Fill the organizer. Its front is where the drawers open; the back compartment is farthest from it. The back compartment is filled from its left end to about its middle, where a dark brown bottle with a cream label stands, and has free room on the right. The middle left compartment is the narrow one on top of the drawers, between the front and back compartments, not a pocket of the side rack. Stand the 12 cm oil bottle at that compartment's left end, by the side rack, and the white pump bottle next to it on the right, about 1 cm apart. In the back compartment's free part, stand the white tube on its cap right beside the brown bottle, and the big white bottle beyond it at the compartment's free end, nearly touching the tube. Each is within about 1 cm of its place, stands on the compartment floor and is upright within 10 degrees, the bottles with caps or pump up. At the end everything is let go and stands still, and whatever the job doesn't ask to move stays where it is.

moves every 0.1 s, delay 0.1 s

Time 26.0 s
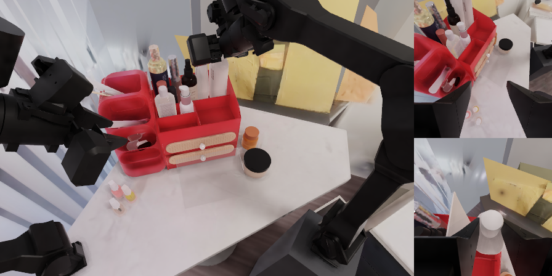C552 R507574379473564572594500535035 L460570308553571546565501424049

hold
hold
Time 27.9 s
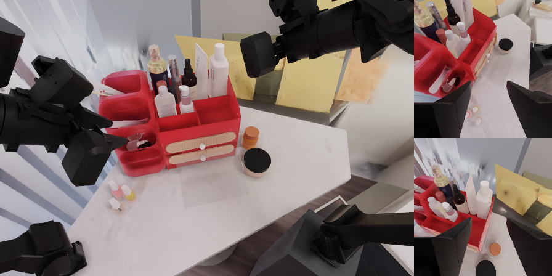C552 R526558351457558569585500553048 L460570308553571546565501424049

hold
hold
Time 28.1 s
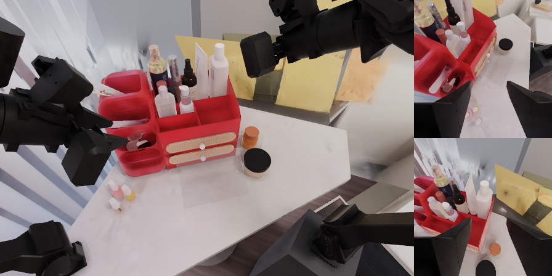C552 R526558351456558569585500553048 L460570308553571546565501424049

hold
hold
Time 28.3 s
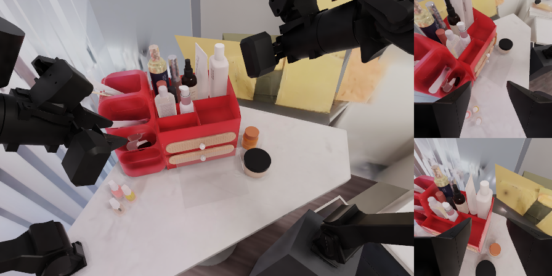C552 R526558351456558569584500554048 L460570308553571546565501424049

hold
hold
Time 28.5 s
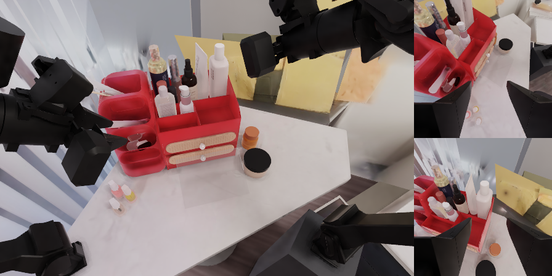C552 R526558351456558569584500554048 L460570308553571546565501424049

hold
hold
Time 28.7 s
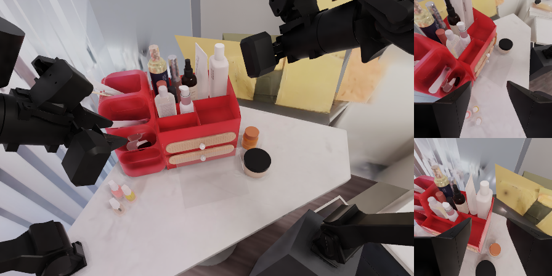C552 R526558351456558569584500554048 L460570308553571546565501424049

hold
hold
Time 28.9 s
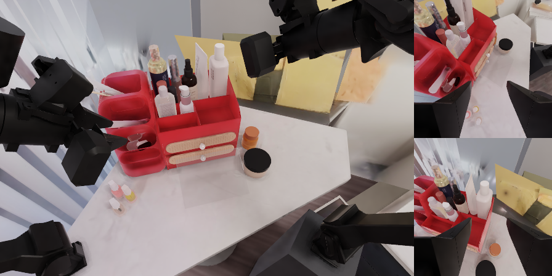C552 R526558351456558569584500554048 L460570308553571546565501424049

done
